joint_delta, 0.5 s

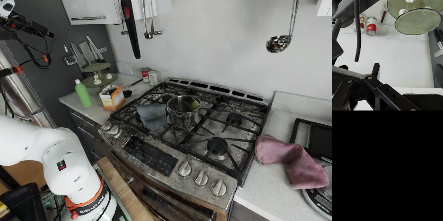R joints -3 -34 68 -94 -7 118 51, 168 600 494, 73 30 -62, -38 93 0, 80. Camera 53 -485 583, 49 67 -56, 76 -64 -10

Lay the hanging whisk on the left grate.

R505379331357416686518501
